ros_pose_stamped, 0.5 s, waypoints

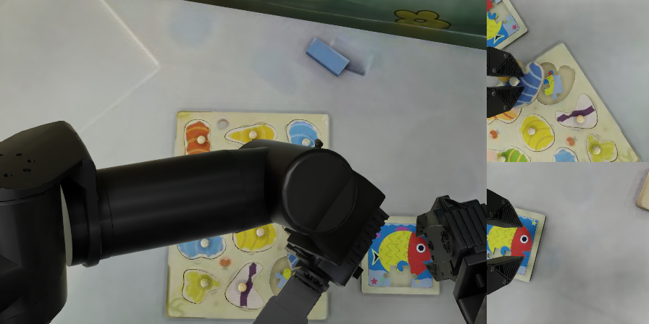R 270 -225 56, 0 0 -100, -93 -36 0, 36. L 237 -70 66, 1 0 -100, 46 89 0, 11. Camera 157 15 1035, 20 3 -98, 13 -99 0
right_pose: {position: {x: 0.2697, y: -0.2246, z: 0.0557}, orientation: {x: -0.826, y: 0.564, z: 0.000, w: 0.000}}
right_gripper: {position: 0.0362}
left_pose: {position: {x: 0.2372, y: -0.0700, z: 0.0659}, orientation: {x: 0.234, y: 0.972, z: 0.001, w: 0.002}}
left_gripper: {position: 0.0113}

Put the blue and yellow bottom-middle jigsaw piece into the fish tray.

right_pose: {position: {x: 0.2119, y: -0.0726, z: 0.0460}, orientation: {x: -0.648, y: 0.762, z: -0.002, w: -0.003}}
right_gripper: {position: 0.0361}
left_pose: {position: {x: 0.3109, y: 0.0507, z: 0.0557}, orientation: {x: 0.236, y: 0.972, z: 0.007, w: -0.002}}
left_gripper: {position: 0.0086}
